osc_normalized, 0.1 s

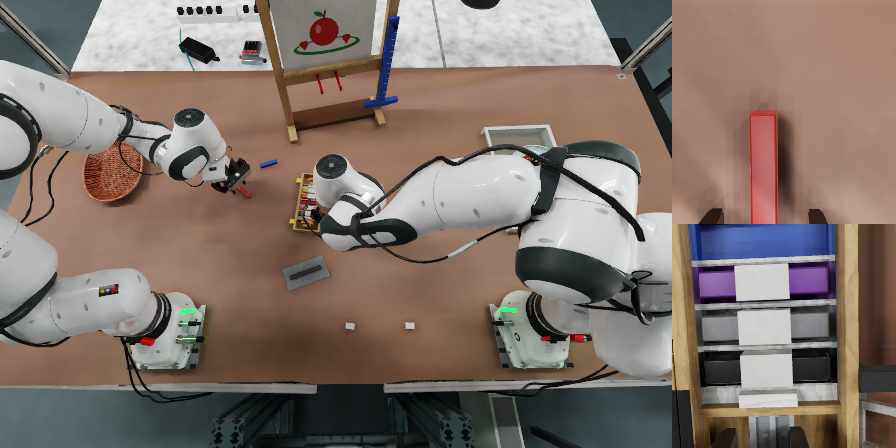R 283 41 36, 0 1 -100, -11 -99 -1, 28. L 443 381 15, 0 0 -100, -78 63 0, 45. Camera -58 18 928, 36 1 -93, 0 -100 -1

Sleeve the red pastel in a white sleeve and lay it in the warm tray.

[-0.003, -0.003, 0.050, 0.000, 0.000, 0.000, 0.36, 0.000, 0.000, 0.000, 0.000, 0.000, 0.000, 0.01]
